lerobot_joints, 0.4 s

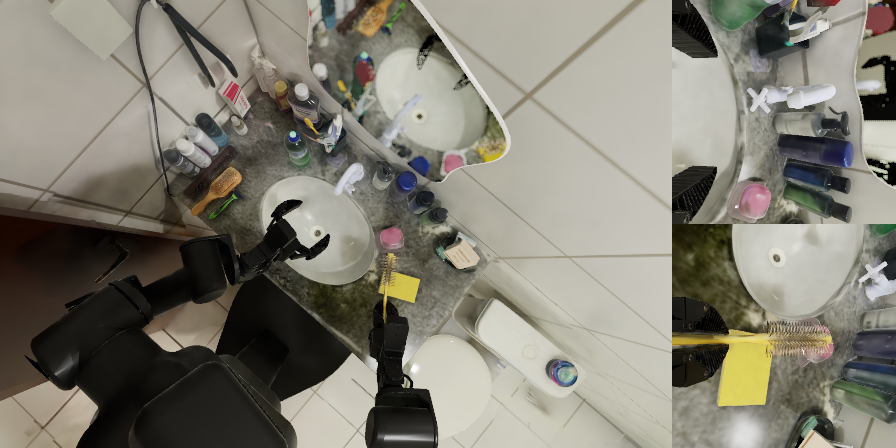R joints 21 -36 9 -144 -32 70 -4, 304 -151 71, 48 33 -81, 57 -82 0, 11. L joints 28 20 -14 -143 21 50 23, 363 143 114, 80 -12 -59, -16 -99 -2, 105. Camera 317 25 1070, 7 7 -100, 65 -76 -1
{"right_j1.pos": 20.6, "right_j2.pos": -36.3, "right_j3.pos": 9.5, "right_j4.pos": -144.3, "right_j5.pos": -32.0, "right_j6.pos": 70.4, "right_j7.pos": -3.7, "right_grip.pos": 10, "left_j1.pos": 28.4, "left_j2.pos": 20.4, "left_j3.pos": -13.9, "left_j4.pos": -142.7, "left_j5.pos": 21.5, "left_j6.pos": 49.9, "left_j7.pos": 23.2, "left_grip.pos": 100}

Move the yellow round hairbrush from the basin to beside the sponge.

{"right_j1.pos": 25.2, "right_j2.pos": -29.6, "right_j3.pos": -0.3, "right_j4.pos": -144.9, "right_j5.pos": -33.9, "right_j6.pos": 73.6, "right_j7.pos": -7.1, "right_grip.pos": 0, "left_j1.pos": 16.7, "left_j2.pos": 19.6, "left_j3.pos": -21.0, "left_j4.pos": -137.0, "left_j5.pos": 21.5, "left_j6.pos": 56.1, "left_j7.pos": 20.6, "left_grip.pos": 100}
